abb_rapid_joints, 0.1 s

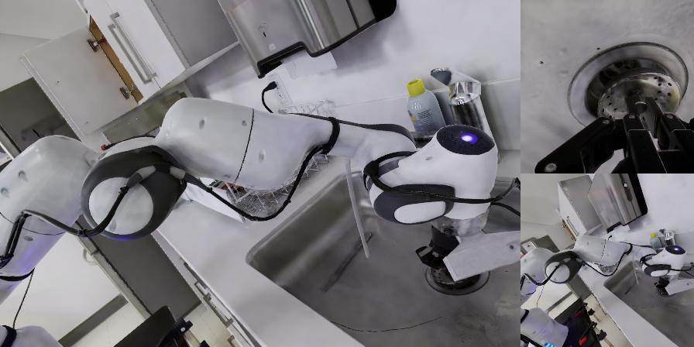R joints -24 72 -1 -62 28 126 -101, 685 -222 -131, 6 37 -93, -85 51 14, 16. Camera 254 -620 422, 37 87 -31, 74 -48 -47
MoveAbsJ [-23.7,72.2,-0.6,-62.5,28.0,126.3,-101.3], vmax, fine, tool0;
g_MoveTo 15.5;

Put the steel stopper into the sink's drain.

MoveAbsJ [-23.5,76.4,-1.2,-56.3,27.2,124.2,-99.1], vmax, fine, tool0;
g_MoveTo 0.4;
